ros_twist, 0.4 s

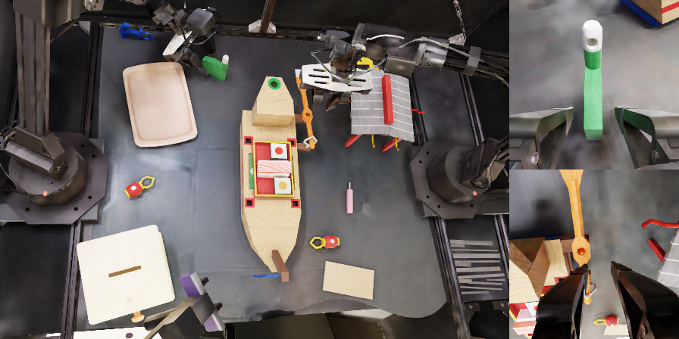R 147 -109 125, -5 -2 -100, -5 -100 2, 23. L 302 140 27, -39 -65 -65, -85 52 -1, 39. Camera -255 197 861, 31 -18 -93, -4 -98 18

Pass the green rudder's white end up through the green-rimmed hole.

right_twist: {linear: {x: -0.130, y: -0.060, z: 0.023}, angular: {x: -0.10, y: -0.11, z: -0.07}}
right_gripper: {position: 0.029}
left_twist: {linear: {x: 0.006, y: -0.006, z: 0.007}, angular: {x: -0.02, y: -0.03, z: -0.01}}
left_gripper: {position: 0.039}
